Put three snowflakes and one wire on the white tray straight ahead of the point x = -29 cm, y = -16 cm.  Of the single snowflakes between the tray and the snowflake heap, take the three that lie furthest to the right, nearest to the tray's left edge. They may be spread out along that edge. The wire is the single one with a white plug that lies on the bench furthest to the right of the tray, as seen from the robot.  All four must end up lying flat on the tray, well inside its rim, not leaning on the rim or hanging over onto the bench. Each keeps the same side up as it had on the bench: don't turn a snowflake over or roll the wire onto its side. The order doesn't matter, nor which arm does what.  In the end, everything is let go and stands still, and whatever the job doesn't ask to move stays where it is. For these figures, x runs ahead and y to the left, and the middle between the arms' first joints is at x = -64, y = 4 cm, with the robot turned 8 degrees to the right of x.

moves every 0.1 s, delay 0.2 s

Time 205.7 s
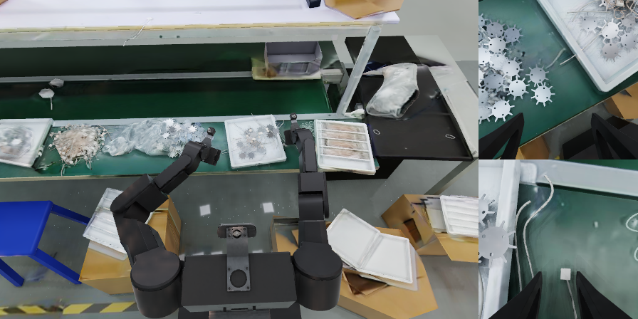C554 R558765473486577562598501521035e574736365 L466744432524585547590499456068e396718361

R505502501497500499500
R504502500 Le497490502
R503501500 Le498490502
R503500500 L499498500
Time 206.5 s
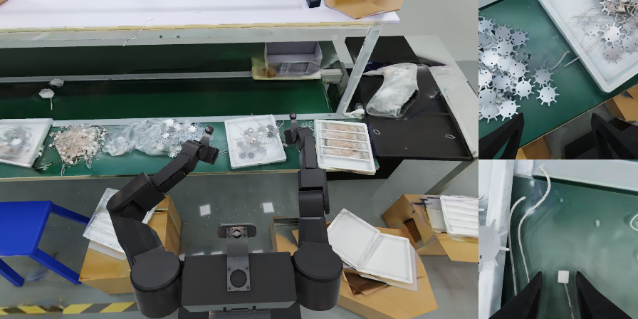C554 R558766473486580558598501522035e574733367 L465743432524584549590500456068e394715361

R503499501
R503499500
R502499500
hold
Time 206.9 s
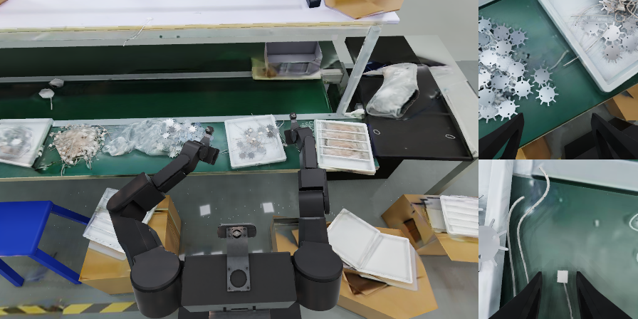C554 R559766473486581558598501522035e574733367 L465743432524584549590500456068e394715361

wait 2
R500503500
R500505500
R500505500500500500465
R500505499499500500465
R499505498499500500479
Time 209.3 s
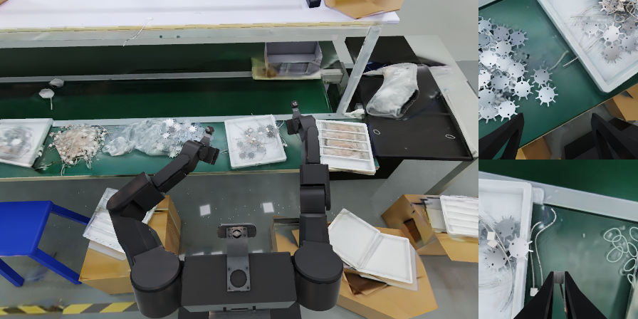C554 R557747473487581558597499524011e574730369 L466743432524584549590500456068e394715361

R447503494500492501490
R460502496500494501490
R463503496500495501490
R461505495500495500490
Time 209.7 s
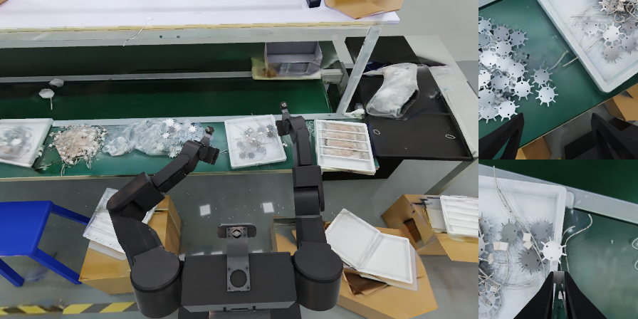C554 R544747471482580557595500531011e569732370 L466743432524584549590500456068e394715361

R449506493500492500490
R458506494500493500490
R473514496500495500490
R483522497500495500490
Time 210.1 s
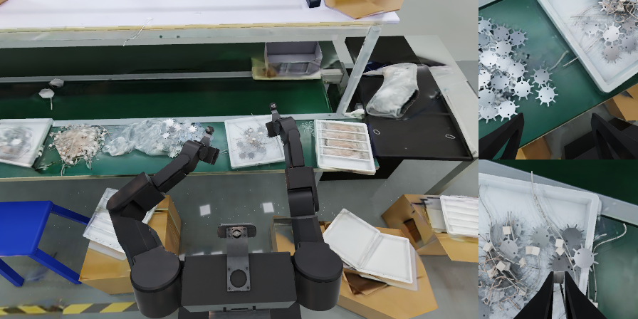C554 R533747470478580556593500536011e564734370 L466743432524584549590500456068e394715361

R482528495498495500490
R483528494497496500490
R484521495498497500490
R485518496499497500490
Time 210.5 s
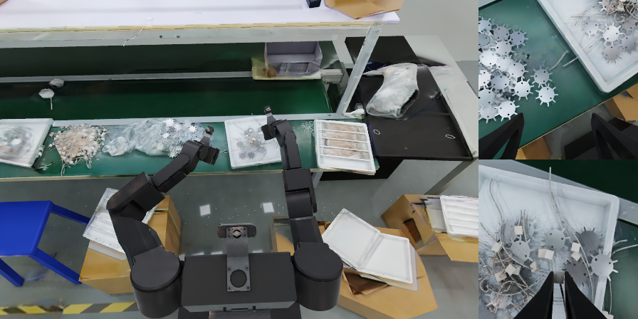C554 R529752469476579556592500540011e562735369 L466743432524584549590500456068e394715361

R487516497499497500490
R489517496498498500490
R490517496
R490517496498498500490
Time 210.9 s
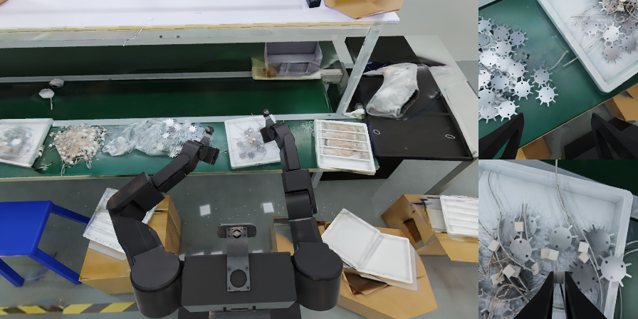C554 R527755469474579556591500542011e562737369 L466743432524584549590500456068e394715361

R490517496498497500490
R490515496
R491512496
R492510496
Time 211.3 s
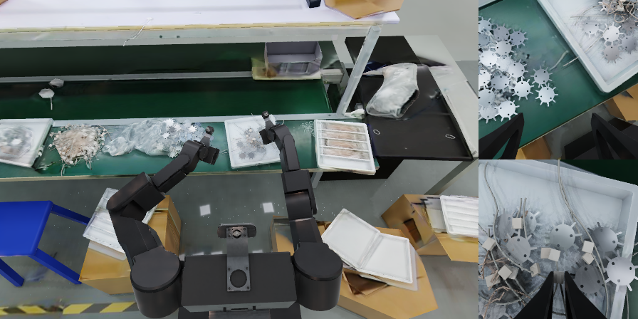C554 R527758469473579556590500543011e562737368 L466743432524584549590500456068e394715361

R492509497
R491509497
R492507497
R493503498
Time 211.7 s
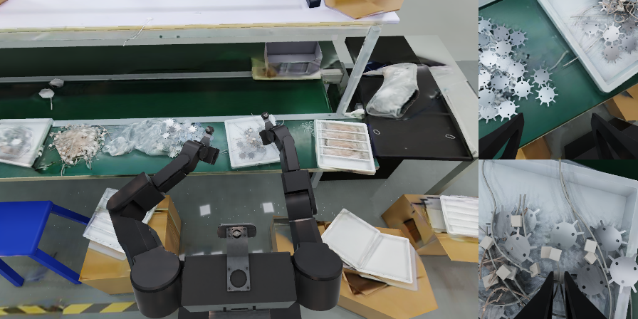C554 R527760469473579555590500543011e562737368 L466743432524584549590500456068e394715361

R496500499
hold
hold
R499499500500500500514
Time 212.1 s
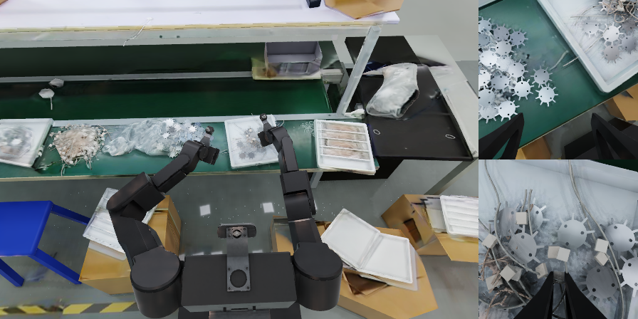C554 R525761468473580554590501544011e561738368 L466743432524584549590500456068e394715361

R499499500500500500512
R500492500500500500511
R500486500
R501473501
R502463501
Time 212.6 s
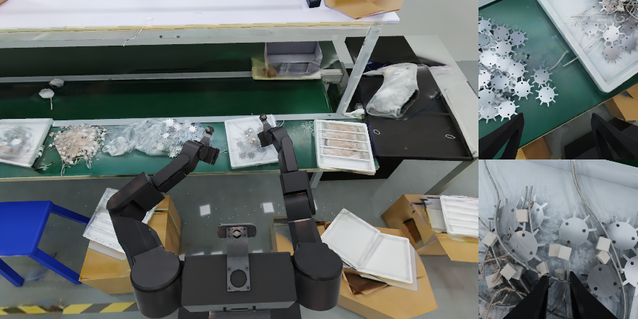C554 R525762467474581553590500544021e561738368 L466743432524584549590500456068e394715361

R511451496504500502540
R520442491504501502540
R529442486505502501534
R538449483505502500515
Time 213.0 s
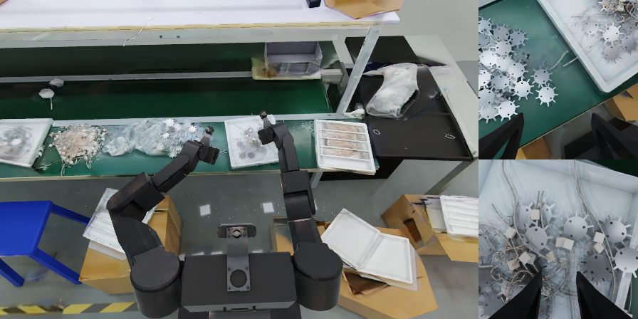C554 R525752464473582550589501546045e562738368 L466743432524584549590500456068e394715361

R535457484504502500506
R529468486503502500500e529494494
R518483492e523494496
R517493497502501497500
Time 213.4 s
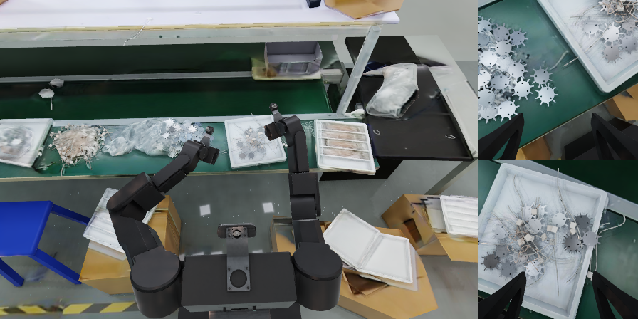C554 R534735458472580553589502545069e567737367 L466743432524584549590500456068e394715361

R508498500
R506498500
R506499500
R507498500
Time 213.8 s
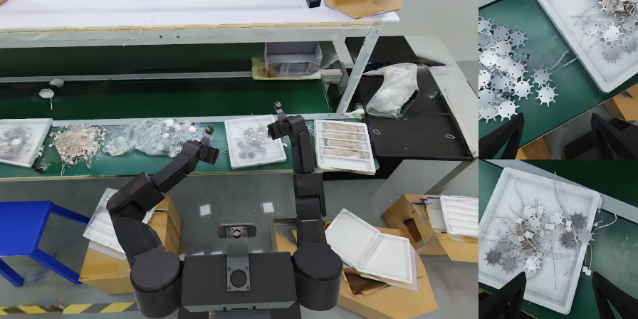C554 R537732456472580554589501545069e571736366 L466743432524584549590500456068e394715361

R507499500
R506498500
R502499500
hold
hold
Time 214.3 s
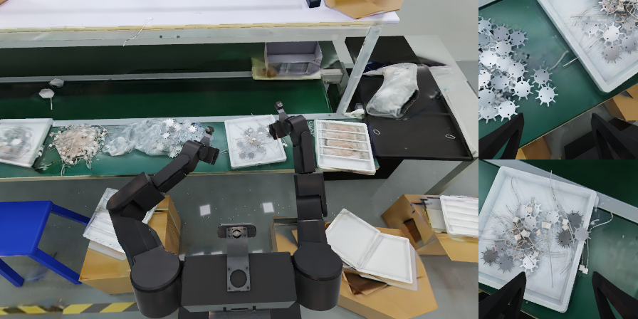C554 R538732456473580554590500544069e572736366 L466743432524584549590500456068e394715361

hold
hold
hold
hold
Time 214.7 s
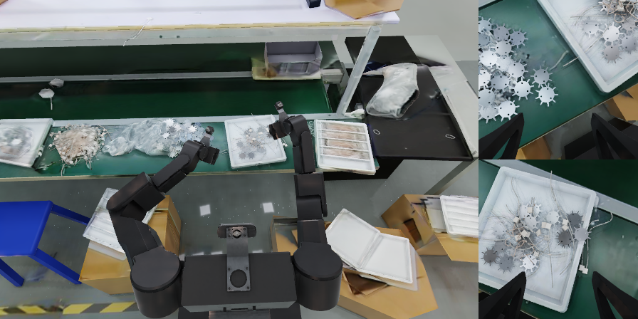C554 R538732456473580554590500544069e572736366 L466743432524584549590500456068e394715361

hold
hold
hold
hold
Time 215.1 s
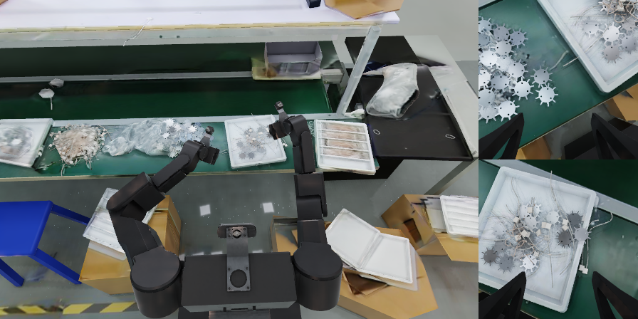C554 R538732456473580554590500544069e572736366 L466743432524584549590500456068e394715361

hold
hold
hold
hold
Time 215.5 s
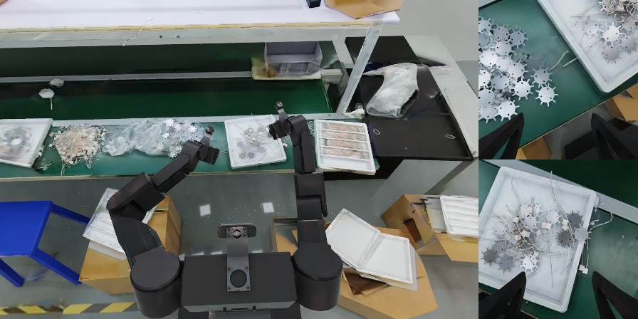C554 R538732456473580554590500544069e572736366 L466743432524584549590500456068e394715361

done
